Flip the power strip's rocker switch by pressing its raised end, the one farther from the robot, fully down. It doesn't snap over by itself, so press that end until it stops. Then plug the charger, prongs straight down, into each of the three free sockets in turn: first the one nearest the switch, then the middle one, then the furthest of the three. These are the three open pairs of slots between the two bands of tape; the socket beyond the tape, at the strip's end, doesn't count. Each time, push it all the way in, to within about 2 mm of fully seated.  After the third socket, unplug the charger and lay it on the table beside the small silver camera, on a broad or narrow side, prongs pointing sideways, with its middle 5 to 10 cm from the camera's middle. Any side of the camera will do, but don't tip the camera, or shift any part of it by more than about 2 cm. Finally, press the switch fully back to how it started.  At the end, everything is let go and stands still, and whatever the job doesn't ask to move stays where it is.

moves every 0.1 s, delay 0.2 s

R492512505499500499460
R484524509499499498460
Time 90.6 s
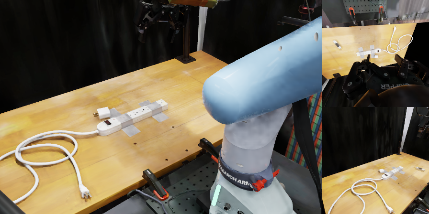C534 R495588463476597500418479447088e576509363

R481528511499499497460
R475534514498499496460
R472536516498499496460
R469538518497499496460
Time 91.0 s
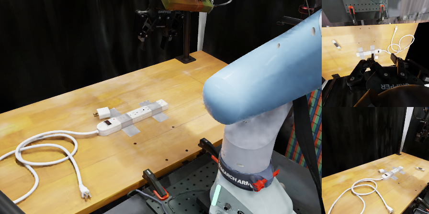C534 R493593464478598499418481447059e574507367

R467538519497499496460
R465538521496499495467
R465537522496500495478
R464537523496500495488
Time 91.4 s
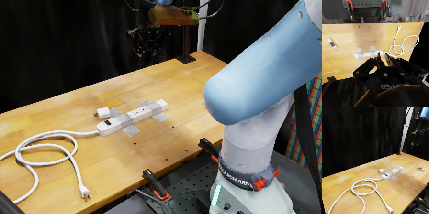C534 R487605467483598497418484445018e565501378

R463538523496500495500
R463538523496500494500
R463539522496500494500
R463539523496500494500
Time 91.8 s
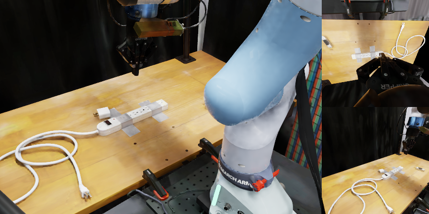C534 R479616472488599493418487444000e553497392

R464540523497499494500
R465540523497499493500
R465541523497499492500
R466541524497499492500
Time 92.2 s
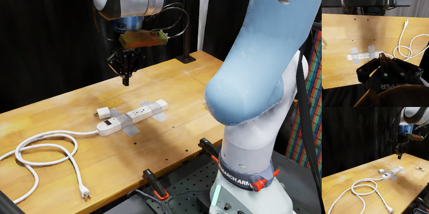C534 R471627476495599489418489443000e540498406

R467542524497499492500
R468543524497499491500
R470543523497498491500
R472543520496498491500
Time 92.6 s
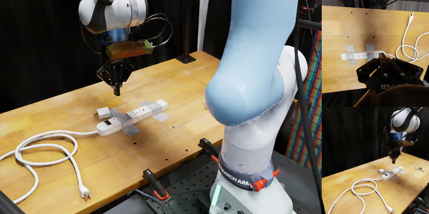C534 R463639480502599485419493442000e527503419

R475541518496499491500
R478536516497499492500
R481530515498499493500
R486519512499500495500
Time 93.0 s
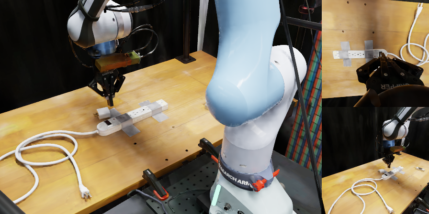C534 R457652484509598482420497440000e515512429

R490514510499500496500
R493511508500501497500
R494510507
R495509506
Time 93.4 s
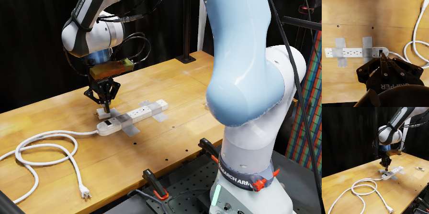C534 R453660486513597480420498439000e509518434

R495509505
R494508505
R494508506
R494509506
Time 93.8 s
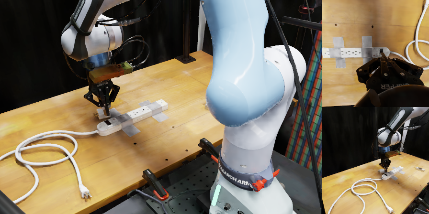C534 R453663486514597480420499440000e507521436

R494506507
R494504507
R494502507
R495500506
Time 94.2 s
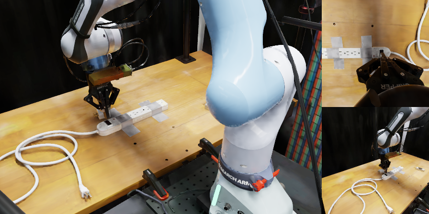C534 R453665486515597479420499440000e506522437

R495500506
R496500505
R497500504
R497500504
